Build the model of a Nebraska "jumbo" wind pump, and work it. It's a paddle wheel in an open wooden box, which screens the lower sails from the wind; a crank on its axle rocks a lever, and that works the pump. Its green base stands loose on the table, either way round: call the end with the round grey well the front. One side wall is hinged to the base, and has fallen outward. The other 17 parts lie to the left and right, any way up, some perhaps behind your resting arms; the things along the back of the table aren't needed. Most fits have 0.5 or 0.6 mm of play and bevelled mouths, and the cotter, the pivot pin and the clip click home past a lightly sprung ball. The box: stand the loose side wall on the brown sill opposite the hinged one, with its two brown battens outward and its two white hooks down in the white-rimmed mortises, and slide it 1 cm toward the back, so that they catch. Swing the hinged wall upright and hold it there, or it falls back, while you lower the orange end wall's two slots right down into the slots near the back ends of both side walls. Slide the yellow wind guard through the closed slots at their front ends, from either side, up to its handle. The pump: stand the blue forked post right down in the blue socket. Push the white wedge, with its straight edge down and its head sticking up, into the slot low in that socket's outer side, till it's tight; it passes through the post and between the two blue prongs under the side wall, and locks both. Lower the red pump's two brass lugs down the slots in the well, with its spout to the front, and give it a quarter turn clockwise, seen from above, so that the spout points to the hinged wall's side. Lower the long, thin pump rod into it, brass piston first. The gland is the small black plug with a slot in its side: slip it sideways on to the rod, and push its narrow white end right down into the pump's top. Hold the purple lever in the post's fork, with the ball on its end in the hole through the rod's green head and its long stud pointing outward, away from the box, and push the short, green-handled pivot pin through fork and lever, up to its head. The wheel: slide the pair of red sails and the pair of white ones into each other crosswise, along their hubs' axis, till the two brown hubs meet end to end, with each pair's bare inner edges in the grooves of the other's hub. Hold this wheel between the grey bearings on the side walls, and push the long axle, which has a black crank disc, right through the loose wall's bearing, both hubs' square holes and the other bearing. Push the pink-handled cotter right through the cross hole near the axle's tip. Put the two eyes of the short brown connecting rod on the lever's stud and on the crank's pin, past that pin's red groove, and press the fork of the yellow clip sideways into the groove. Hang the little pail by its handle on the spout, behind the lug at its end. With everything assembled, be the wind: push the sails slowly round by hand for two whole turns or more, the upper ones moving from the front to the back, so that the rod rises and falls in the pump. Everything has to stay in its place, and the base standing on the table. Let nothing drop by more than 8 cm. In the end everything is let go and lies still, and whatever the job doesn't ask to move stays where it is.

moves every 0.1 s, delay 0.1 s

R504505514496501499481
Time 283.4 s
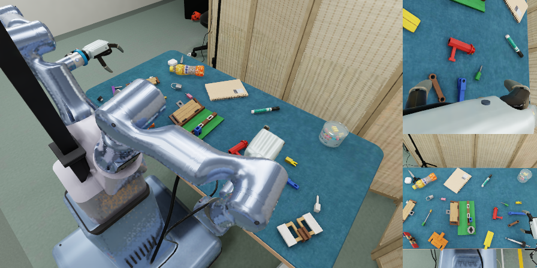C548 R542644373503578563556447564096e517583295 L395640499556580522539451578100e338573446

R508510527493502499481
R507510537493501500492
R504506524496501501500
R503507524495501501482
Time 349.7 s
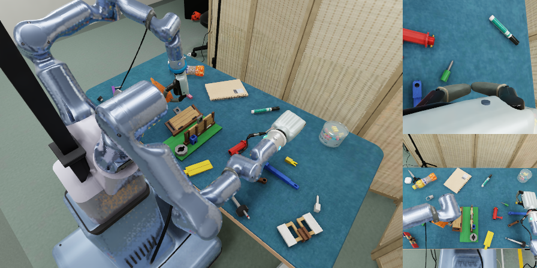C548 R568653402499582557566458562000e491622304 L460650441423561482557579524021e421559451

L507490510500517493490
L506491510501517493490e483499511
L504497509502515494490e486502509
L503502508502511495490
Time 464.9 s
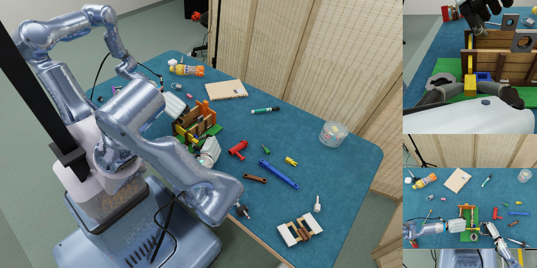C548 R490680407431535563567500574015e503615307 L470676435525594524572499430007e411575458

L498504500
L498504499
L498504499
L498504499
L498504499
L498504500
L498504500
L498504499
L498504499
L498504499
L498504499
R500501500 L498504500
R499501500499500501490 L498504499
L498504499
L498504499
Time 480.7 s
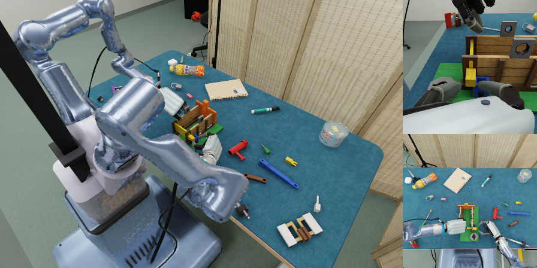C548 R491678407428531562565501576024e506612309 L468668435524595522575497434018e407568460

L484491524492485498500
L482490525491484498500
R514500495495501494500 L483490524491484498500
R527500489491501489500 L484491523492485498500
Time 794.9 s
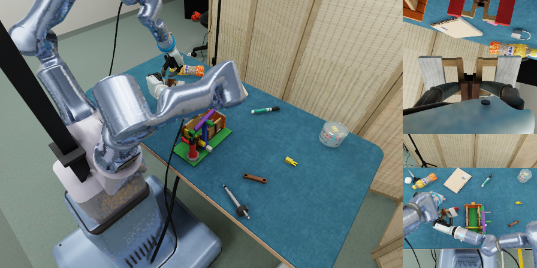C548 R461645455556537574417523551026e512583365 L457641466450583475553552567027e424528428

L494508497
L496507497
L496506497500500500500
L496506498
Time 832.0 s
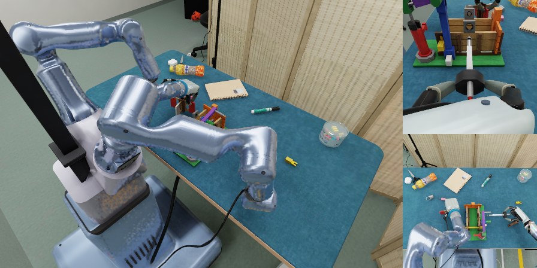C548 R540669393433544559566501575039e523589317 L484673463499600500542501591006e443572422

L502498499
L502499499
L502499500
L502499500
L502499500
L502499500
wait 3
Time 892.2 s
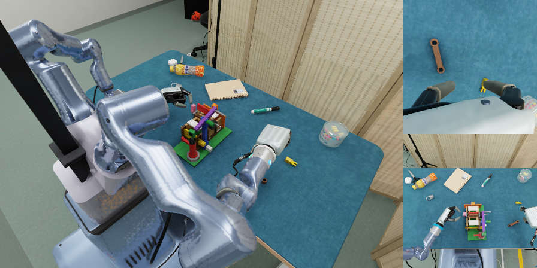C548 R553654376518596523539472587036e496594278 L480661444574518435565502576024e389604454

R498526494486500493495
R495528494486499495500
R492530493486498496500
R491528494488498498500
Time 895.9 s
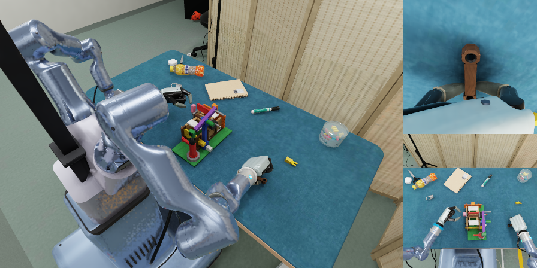C548 R551692370533594489530501595013e495609288 L480662444574518435565502576024e389604454

R500500500500500500491
R500500500500500500491
R500485500
R500470500
R501477499
R500494498502502502491
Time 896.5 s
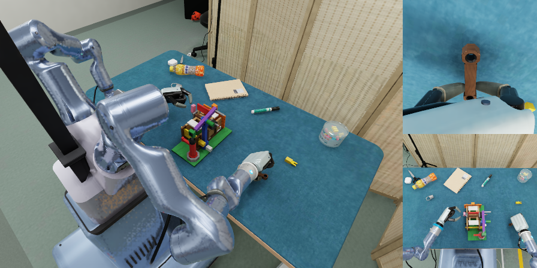C548 R551684371534594489530500595013e493608286 L480662444574518435565502576024e389604454

R499501498
R500500498
hold
hold
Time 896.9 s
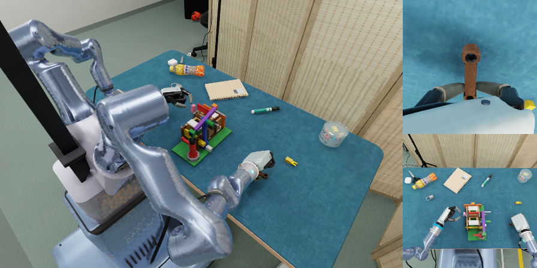C548 R551684370532594489531500595013e493608285 L480662444574518435565502576024e389604454

hold
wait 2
R501496502504501506491
R502492504509503512491
R505491505510503512491
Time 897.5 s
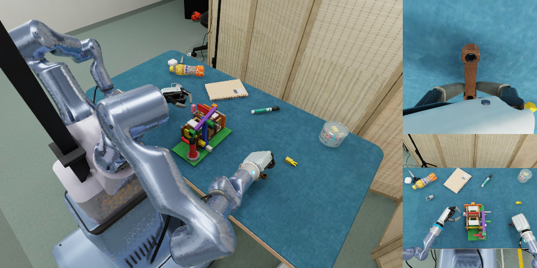C548 R550682371519598498535495593013e498603286 L480662444574518435565502576024e389604454

R503495505510502512491
R500496507509501512491
R500495508509501511491
R498495510510502513491
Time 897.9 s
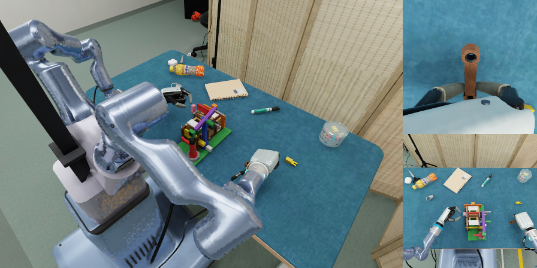C548 R550681374499599513541488590013e506596288 L480662444574518435565502576024e389604454

R497495510509503513491
R495493512509502513491
R493492513510502514491
R492491514509502514491
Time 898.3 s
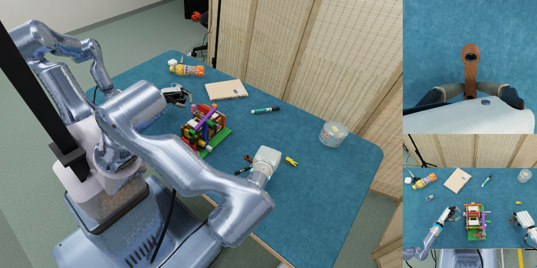C548 R547678378481595526547485587013e511593292 L480662444574518435565502576024e389604454

R491491515509502514491
R489490517509502515491
R488489517509502515491
R487487518509502515491
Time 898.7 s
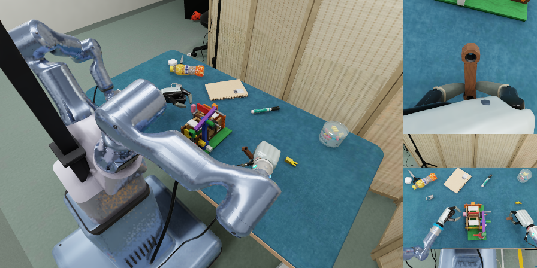C548 R543674384461583540554486583013e514592295 L480662444574518435565502576024e389604454

R486487519509502515491
R485487521509502515491
R483486522509502515491
R481485524509501516491
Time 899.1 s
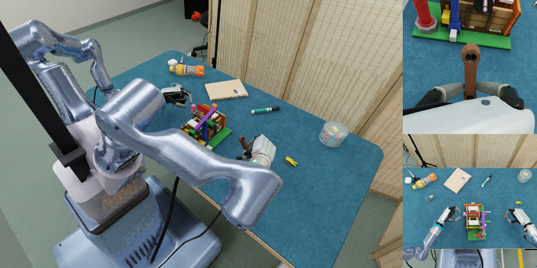C548 R536668393444564552561489579013e516592299 L480662444574518435565502576024e389604454

R479484526509501517491
R479485526508501516491
R480488523507500514491
R484491518505500511491
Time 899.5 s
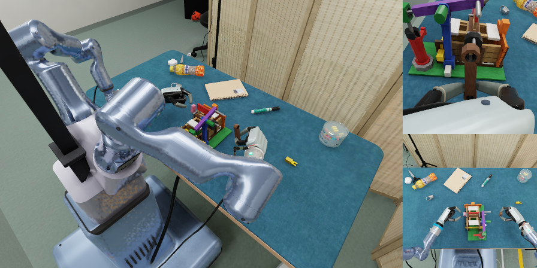C548 R529663401434547559563493577013e516593301 L480662444574518435565502576024e389604454

R487495514503500507491
R489498513502500505491
R490499512502500504491
R492498510502500504491
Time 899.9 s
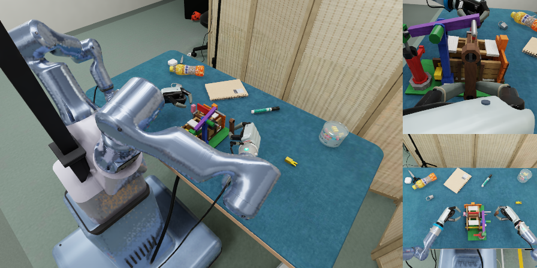C548 R524661406430539560564495577013e517595303 L480662444574518435565502576024e389604454

R493499508501500503491
R494499507501500503491
R494499507
R494499507501501502491
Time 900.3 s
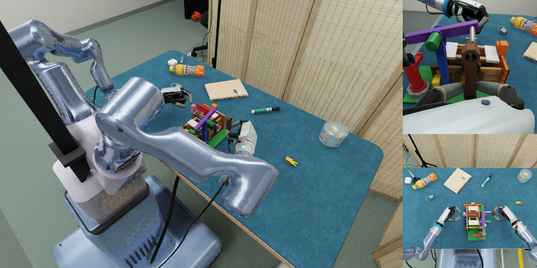C548 R522661408429537561564496577013e516596304 L480662444574518435565502576024e389604454

R494499507501501503491
R496500504
hold
hold
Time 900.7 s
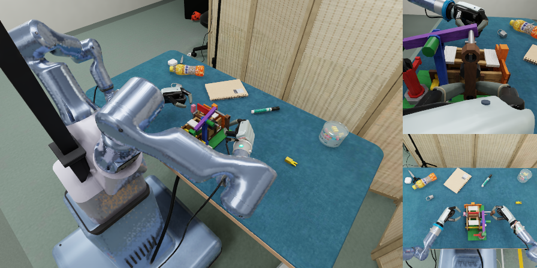C548 R521661410429535561565497576013e515599303 L480662444574518435565502576025e389604454

hold
Re492508492
Re482517484
Re476522482
R502502498e476521485
R505502498
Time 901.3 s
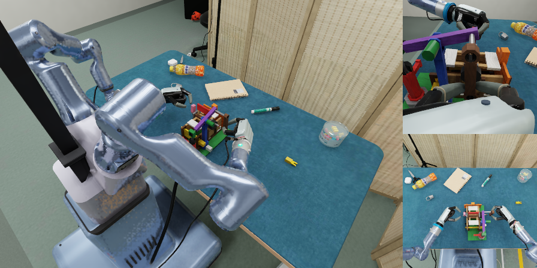C548 R518660411427534560562496578013e510603300 L480662444574518435565502576025e389604454

R509503497499503500491
R510501497499503502491
R507501498
R504501499
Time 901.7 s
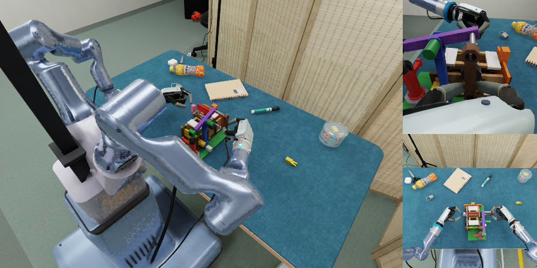C548 R520661410428534561564497577013e508605299 L480662444574518435565502576025e389604454

hold
hold
hold
hold
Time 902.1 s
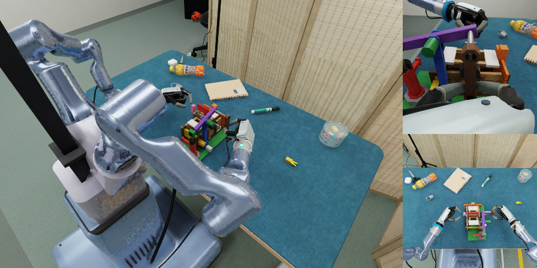C548 R521661410428534561564497577013e508605298 L480662444574518435565502576025e388602455

L489497510503500504500
L478493520506500508500
L477492525507499508500
L484490518508500510500
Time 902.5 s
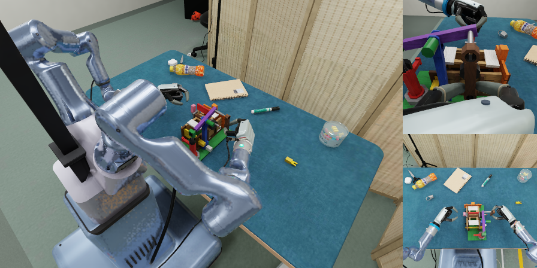C548 R521661410428534561564498577013e508605298 L474659450572528437565502576025e386595459

L489488511509501513500
L504484500510501513496
L516484490510501513500
L527484478507501510500
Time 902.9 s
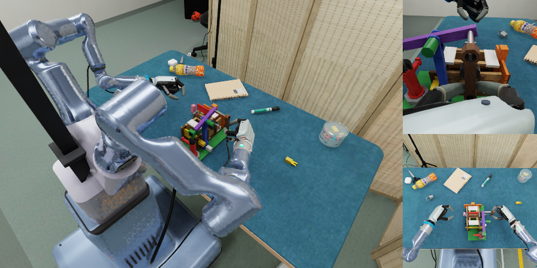C548 R521661410428534561564498577013e508605298 L474656450563551442566504575025e390583463

L530486476505500508500
L528490475504500507500e532494494
L525493475503501505500e528499492
L522496479501501503500
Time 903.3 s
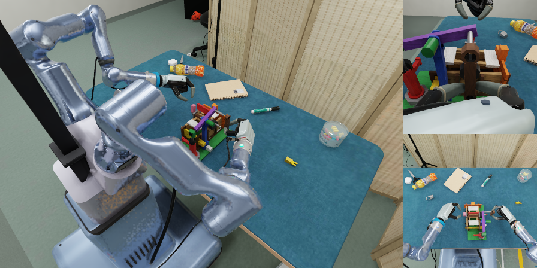C548 R521661410428534561564498577013e508605298 L485652441557562446565506576025e403578461

L519498482501501503500
L514498487502500502500
L511502490
L508506492
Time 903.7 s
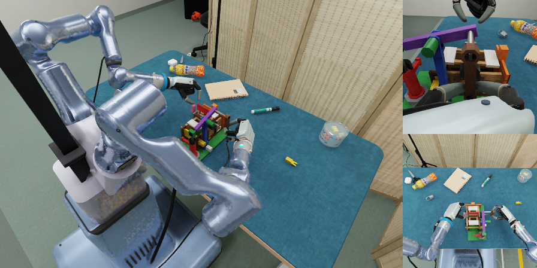C548 R521661410428534561564498577013e508605298 L490652437555564447565506576025e409579458

L506507493
L505506495
L505505495
L505505495
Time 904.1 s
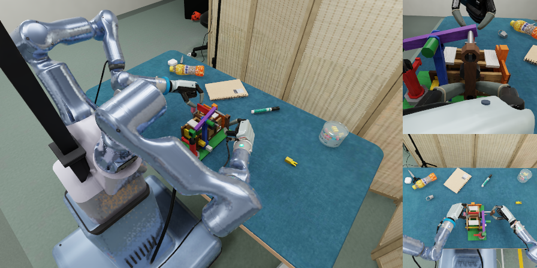C548 R521661410428534561564498577013e508605298 L492654435555564447565506576025e412582457

L505504495
L504504497
L502502498
hold
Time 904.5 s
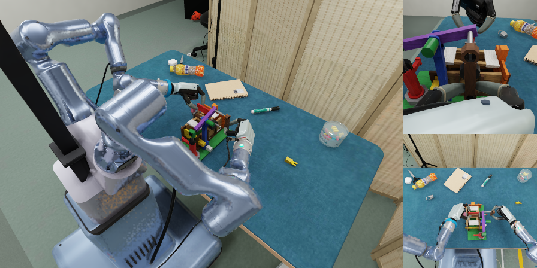C548 R521661410428534561564498577013e508605298 L493656433555564447565506576025e413583456

hold
hold
L501500499500500500478
L500500500500500500478
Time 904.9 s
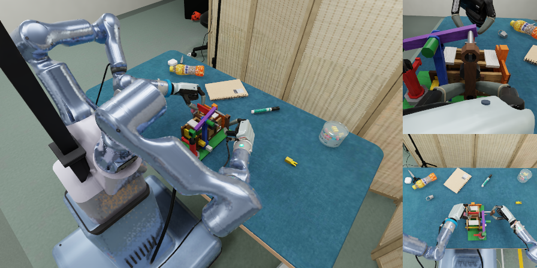C548 R521661410428534561564498577013e508605298 L493656433555564447565506576006e413583456

hold
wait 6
R499501501
R497501502
R498501501
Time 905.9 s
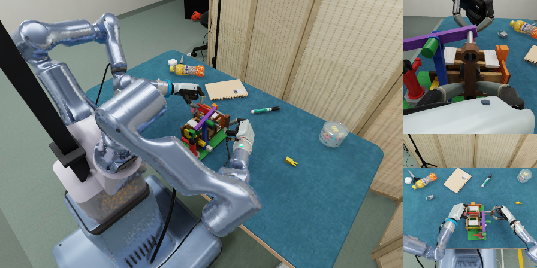C548 R520661410428534561564498577013e507605298 L493656433555564447565506576006e413583456

hold
hold
hold
R498501502500500499491
R496501504
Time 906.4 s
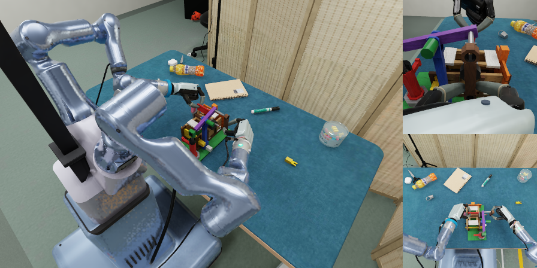C548 R520661411429535561564497577013e507606298 L493656433555564447565506576006e413583456

R496500503
R496500503
R495500504
R496500504
